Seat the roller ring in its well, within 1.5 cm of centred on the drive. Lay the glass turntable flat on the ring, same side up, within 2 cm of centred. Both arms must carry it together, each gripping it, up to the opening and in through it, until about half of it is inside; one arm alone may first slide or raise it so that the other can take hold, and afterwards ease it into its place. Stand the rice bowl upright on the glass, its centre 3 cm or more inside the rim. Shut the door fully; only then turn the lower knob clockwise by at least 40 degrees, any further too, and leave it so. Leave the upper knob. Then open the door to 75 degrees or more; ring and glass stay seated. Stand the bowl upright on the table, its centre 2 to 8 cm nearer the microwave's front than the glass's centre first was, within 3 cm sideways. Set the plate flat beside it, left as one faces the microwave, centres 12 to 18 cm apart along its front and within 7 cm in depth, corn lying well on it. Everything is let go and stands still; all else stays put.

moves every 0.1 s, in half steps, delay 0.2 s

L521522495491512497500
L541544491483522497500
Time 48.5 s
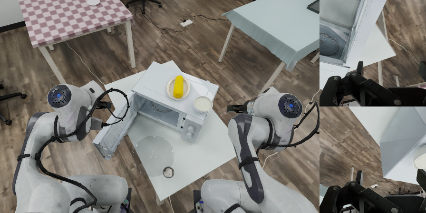C556 R595684373503586551400500506088e572644222 L432686378502587549400500505088e436644227

L545548491481524495500
L557556491477530494500
L563560490474534492500
L557552491477530494500
L559556488475530494492
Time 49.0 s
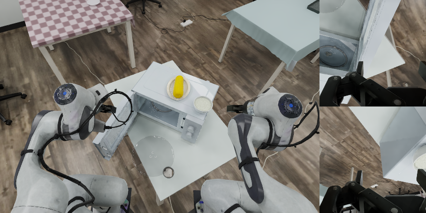C556 R595684373503586551400500506088e572644222 L439695375508592538402501518088e432641230

L563558486471532497492
L557550487473530496492
L559552486473530496500
L563552486471530499500
L557544487471526499500
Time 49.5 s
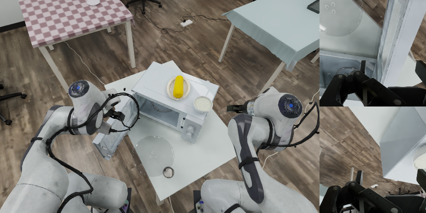C556 R595684373503586551400500506088e572644222 L450706372513597522406505533080e427635238

L558548484470526503494
L560552484470528505494
L558550484471526507494
L558556483471526509500
L557560479472524513500
